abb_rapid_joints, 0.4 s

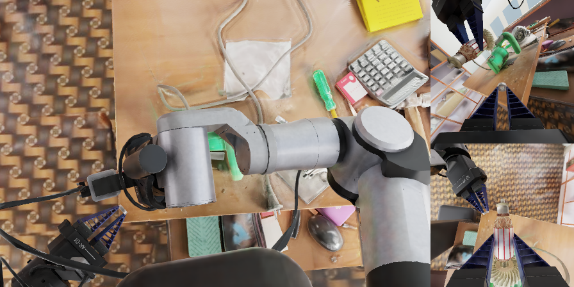R joints -64 -27 58 -113 -57 82 -100, 288 91 153, 6 44 -90, 98 13 13, 38. L joints 5 57 -53 -86 13 -49 111, 226 150 59, 54 -83 -14, -76 -41 -51, 20. Camera 172 -39 1012, 17 -3 -99, -17 -99 0
T_ROB_R: MoveAbsJ [-63.5,-26.9,58.3,-112.9,-56.9,81.8,-99.8], vmax, fine, tool0;
T_ROB_R: g_MoveTo 38.4;
T_ROB_L: MoveAbsJ [5.1,57.2,-52.6,-85.7,13.0,-49.0,110.7], vmax, fine, tool0;
T_ROB_L: g_MoveTo 19.9;

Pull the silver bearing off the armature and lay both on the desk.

T_ROB_R: MoveAbsJ [-66.9,-26.2,52.3,-110.7,-58.2,86.6,-89.9], vmax, fine, tool0;
T_ROB_R: g_MoveTo 0.0;
T_ROB_L: MoveAbsJ [10.3,61.5,-47.6,-103.2,20.3,-27.3,110.8], vmax, fine, tool0;
T_ROB_L: g_MoveTo 0.0;
